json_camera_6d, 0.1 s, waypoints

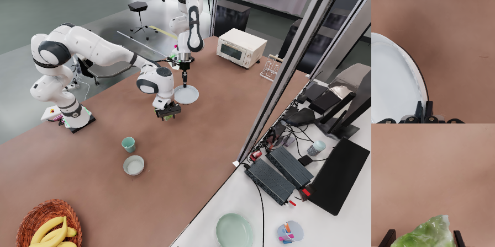R -107 -34 1125, -2 61 79, -95 24 -20, 65. L -5 -278 1343, 1 94 33, -3 -33 94, 4. Camera 1036, 0 -62 -79
{"right": {"position": [-0.107, -0.034, 1.125], "rotation": [0.313, 0.753, -0.579, -0.949, 0.238, -0.205], "gripper": 0.065}, "left": {"position": [-0.005, -0.278, 1.343], "rotation": [-1.000, 0.017, -0.024, -0.028, -0.329, 0.944], "gripper": 0.004}}

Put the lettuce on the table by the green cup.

{"right": {"position": [-0.133, 0.005, 1.135], "rotation": [0.324, 0.750, -0.577, -0.946, 0.250, -0.207], "gripper": 0.026}, "left": {"position": [-0.006, -0.278, 1.343], "rotation": [-0.999, 0.026, -0.026, -0.034, -0.328, 0.944], "gripper": 0.000}}
